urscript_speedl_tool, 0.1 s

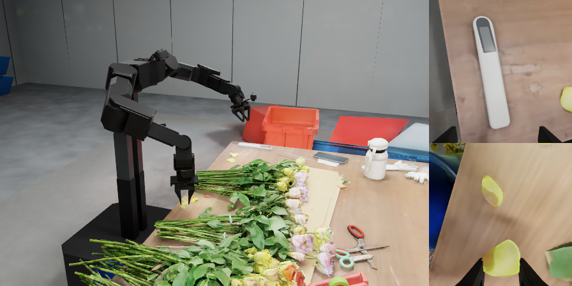R -111 736 1384, 0 100 -1, 100 0 9, 26. L 165 641 2129, 36 85 -38, -49 -17 -85, 59. Camera 788, 0 34 94, 100 0 0

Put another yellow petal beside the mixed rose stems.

speedl(in_tool([0.001, 0.005, -0.003, 0.00, 0.00, 0.00]), a=5) # right
rq_move(194) # right
speedl(in_tool([0.000, 0.000, 0.000, 0.00, 0.00, 0.00]), a=5) # left
rq_move(103) # left
